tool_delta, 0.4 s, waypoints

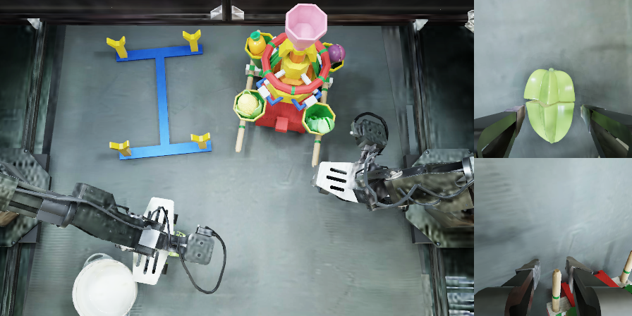R 175 842 174, -32 91 25, -92 -37 15, 26. L -141 883 57, 11 99 -3, -18 -1 -98, 60. Camera 908, 0 97 26, 100 0 0

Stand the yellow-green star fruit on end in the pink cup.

R501490509504499498501 L499498501500499500440
